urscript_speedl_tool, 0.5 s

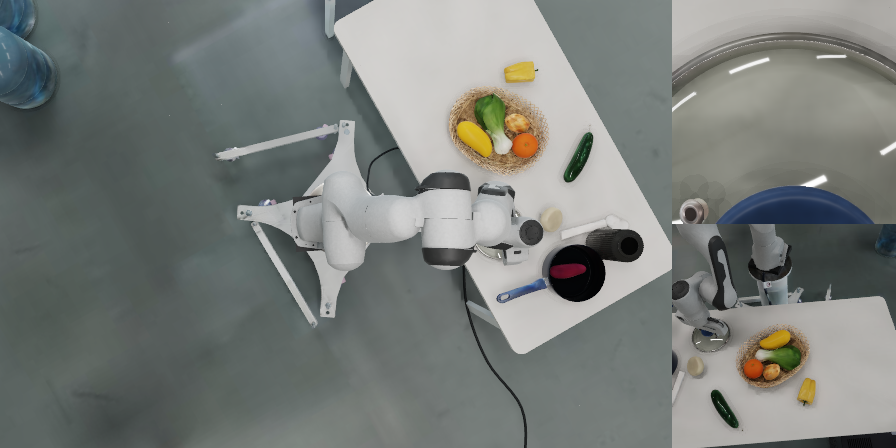R 548 1966 -26, 0 100 -1, 11 0 -99, 68. Camera 2008, 2 100 0, 100 -2 0

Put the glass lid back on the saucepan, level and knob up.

speedl(in_tool([0.003, 0.002, 0.001, 0.00, 0.00, 0.01]), a=5)
rq_move(88)
